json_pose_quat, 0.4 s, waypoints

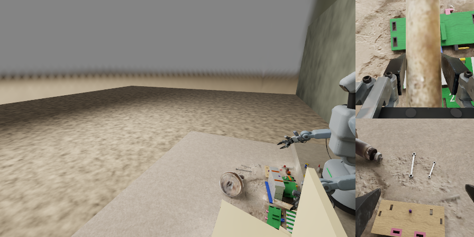R 427 -343 344, 80 20 -56, 24 -97 0, 101. L 341 457 194, 49 -6 -87, -13 -99 -1, 40. Camera 602 1836 1219, 44 -86 -28, -89 -45 0
{"right": {"position": [0.427, -0.343, 0.344], "rotation": [0.055, -0.877, -0.107, -0.464], "gripper": 0.101}, "left": {"position": [0.341, 0.457, 0.194], "rotation": [0.014, 0.965, -0.065, 0.253], "gripper": 0.040}}

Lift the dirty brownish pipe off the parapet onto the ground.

{"left": {"position": [0.337, 0.499, 0.173], "rotation": [-0.004, 0.966, 0.003, 0.257], "gripper": 0.000}}
